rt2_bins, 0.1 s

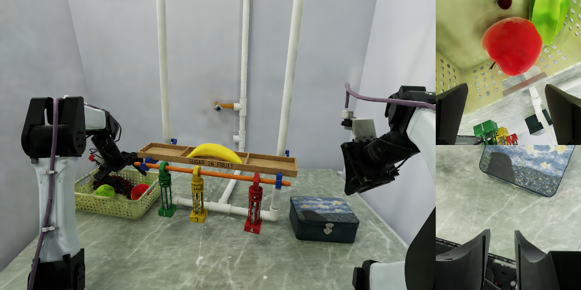R 181 -316 233, 65 19 -74, 29 -96 1, 25. L 415 310 106, 27 -21 -94, 84 -43 33, 88. Camera -321 -11 520, 94 3 -35, 3 -100 0

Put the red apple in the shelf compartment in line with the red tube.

0 128 128 128 128 128 128 182 130 128 126 128 128 128 0
